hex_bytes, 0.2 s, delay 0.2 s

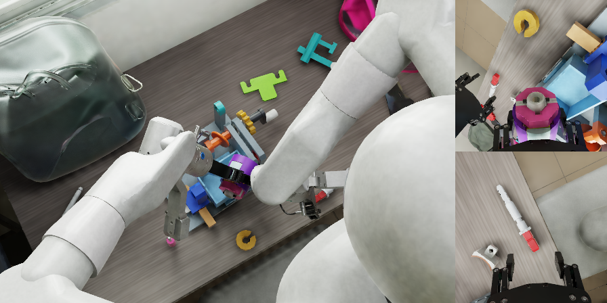R 177 1145 289, 36 93 12, 13 8 -99, 57. L 18 1101 317, 51 86 3, -80 46 39, 60. Camera 1220, 0 95 32, 100 0 0

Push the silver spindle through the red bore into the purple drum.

7E080B81985583A65A3127FC86380872482A99ABB9
